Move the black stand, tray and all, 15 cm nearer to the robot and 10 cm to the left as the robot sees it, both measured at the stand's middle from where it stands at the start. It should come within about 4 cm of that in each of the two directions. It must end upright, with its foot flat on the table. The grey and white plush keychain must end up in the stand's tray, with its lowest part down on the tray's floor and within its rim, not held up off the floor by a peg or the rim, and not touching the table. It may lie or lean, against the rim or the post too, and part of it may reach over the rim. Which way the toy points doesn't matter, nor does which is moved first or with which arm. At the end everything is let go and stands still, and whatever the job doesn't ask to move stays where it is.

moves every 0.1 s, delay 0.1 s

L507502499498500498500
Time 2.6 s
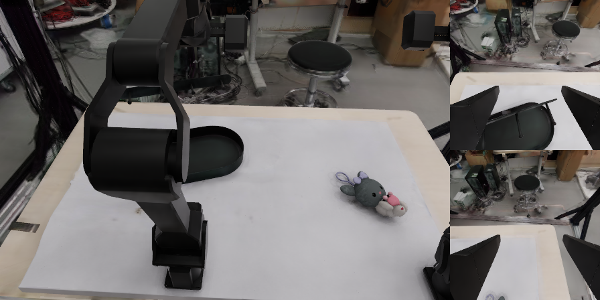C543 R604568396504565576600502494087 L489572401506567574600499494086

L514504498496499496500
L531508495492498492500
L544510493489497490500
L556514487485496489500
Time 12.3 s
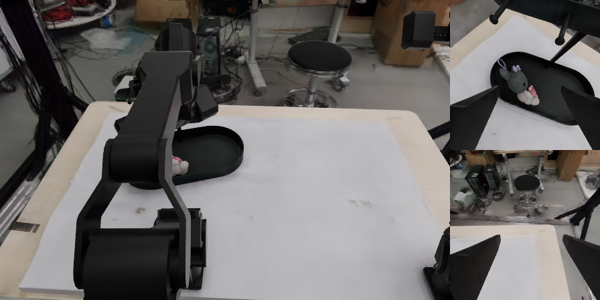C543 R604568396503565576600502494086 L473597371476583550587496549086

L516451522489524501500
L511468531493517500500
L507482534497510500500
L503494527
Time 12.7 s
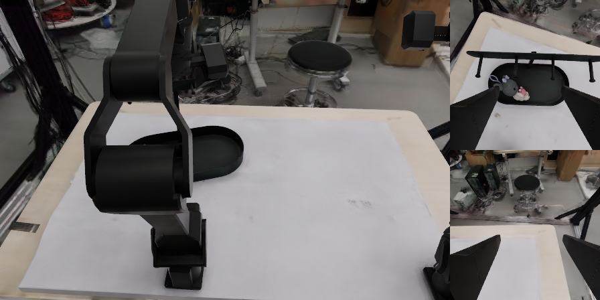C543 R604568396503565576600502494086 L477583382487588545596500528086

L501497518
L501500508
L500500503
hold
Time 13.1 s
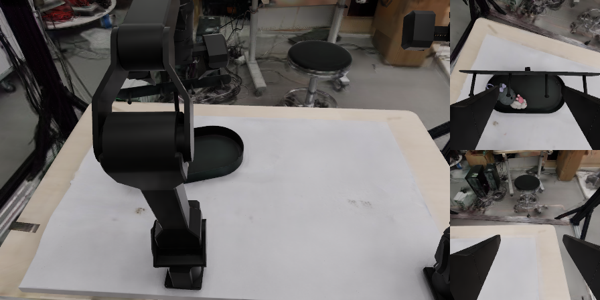C543 R604568396503565576600502494086 L477583386488588545596500526086

hold
L499505500
L497510500
L496517504500501500500
L496522508
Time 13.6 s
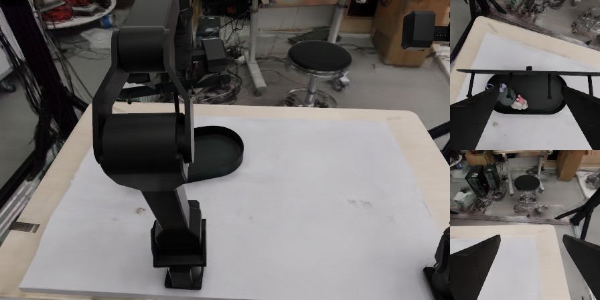C543 R604568396503565576600502494086 L476587386488589545596500526086

L498518508500501500492
L498512506500501500492
L499505503500501500473
L500503501500500500474
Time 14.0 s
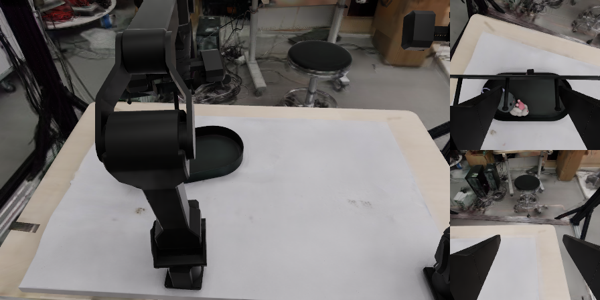C543 R604568396503565576600502494086 L475592389489589545597500525070

L500500500500500500482
L500501500500500500484
L501500500500500500484
L500501500500500500484
L500495499
L500489498
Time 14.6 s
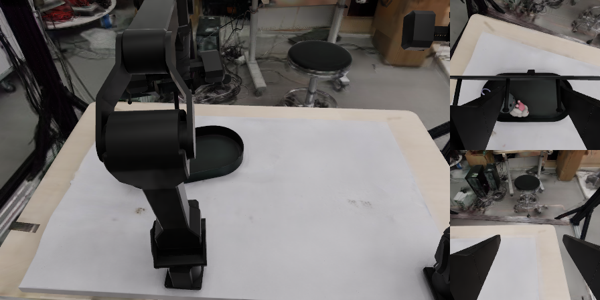C543 R604568396503565576600502494086 L475592389489589545597500525068

L493483491
L487479484
L477486472
L471493462
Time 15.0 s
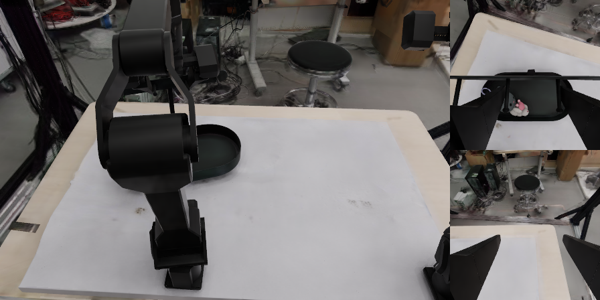C543 R604568396503565576600502494086 L470587382489589544597499526068

L468497457
L467497456
L468497457
L469497459
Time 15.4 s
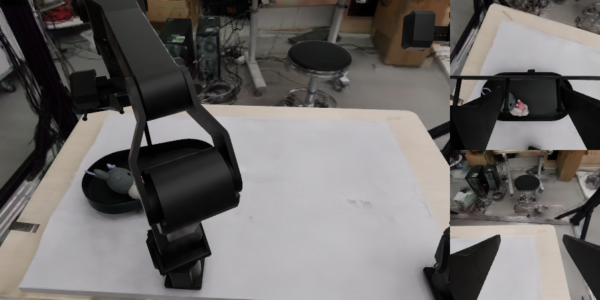C543 R604568396503565576600502494086 L457586364490589544597497526068

L475502467
L481507475
L490512487
L495514495
